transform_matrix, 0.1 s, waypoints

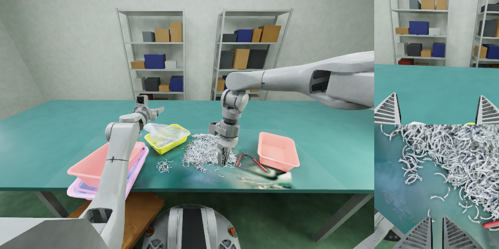R 260 -153 73, -1 -1 -100, 69 -73 0, 16. L 518 232 259, 98 1 -22, 1 -100 0, 118. Base. Camera -237 26 586, 87 0 -50, 0 -100 0
right matrix: 0.725 0.688 -0.007 0.260 0.688 -0.725 -0.007 -0.153 -0.009 0.000 -1.000 0.073; gripper: 0.016
left matrix: 0.217 0.007 0.976 0.518 0.003 -1.000 0.006 0.232 0.976 0.002 -0.217 0.259; gripper: 0.118
base: 0.000 0.000 0.000

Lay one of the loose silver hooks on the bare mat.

right matrix: 0.684 0.730 -0.005 0.257 0.730 -0.684 -0.008 -0.151 -0.009 0.002 -1.000 0.068; gripper: 0.018
left matrix: 0.234 0.007 0.972 0.518 0.003 -1.000 0.006 0.232 0.972 0.002 -0.234 0.258
base: -0.001 0.000 0.000
